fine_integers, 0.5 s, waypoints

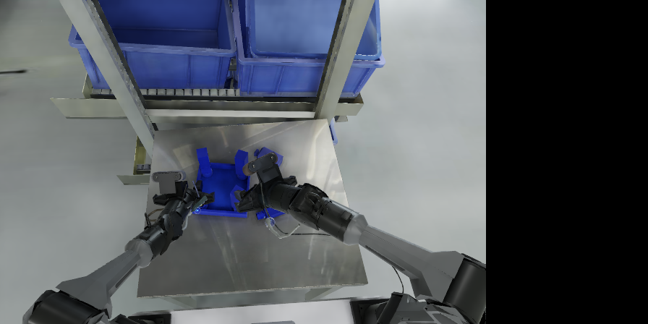R 305 4 156, 52 44 -74, -46 87 19, 59. L 363 169 77, 78 -16 -60, 9 98 -14, 27. Camera -7 32 849, 49 -1 -87, -6 -100 -2
30490,389,15583,-5013,24003,4529,5925,36295,16911,7744,258,22246,-2140,2665

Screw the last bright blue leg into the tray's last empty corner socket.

29433,-3135,13068,-1065,26408,4193,6070,31905,14676,11875,1803,23159,-4934,2656
